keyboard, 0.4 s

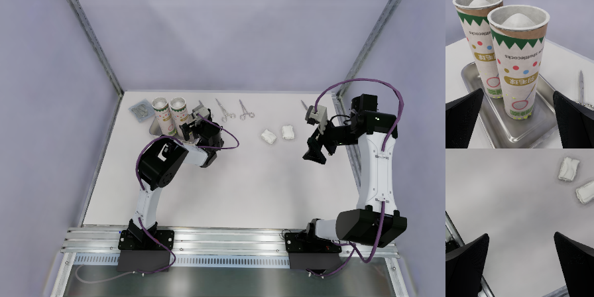R 283 685 421, -63 69 35, 46 -2 89, 80. L -147 817 630, -65 -1 76, 76 1 65, 83. Camera 963, -1 86 52, 100 1 0

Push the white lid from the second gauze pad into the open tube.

R> x1 L> d14 r7 s15
